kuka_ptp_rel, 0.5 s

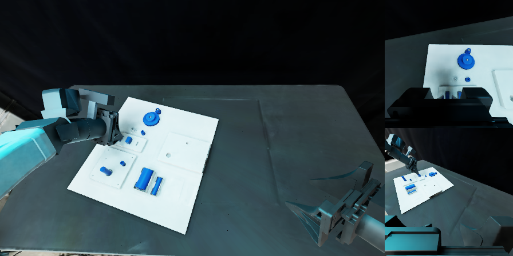R joints -6 61 47 -26 -34 -25, 298 -198 161, 69 49 -53, 58 -81 0, 73. L joints 9 119 87 -24 17 20, 490 293 37, 59 -20 -79, -29 -96 3, 20. Camera 238 19 530, 51 4 -86, 3 -100 -3

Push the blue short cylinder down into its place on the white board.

L: PTP_REL {A1 -8.98, A2 3.48, A3 12.18, A4 -13.25, A5 -11.64, A6 -13.24}
L: GRIP(22.6)
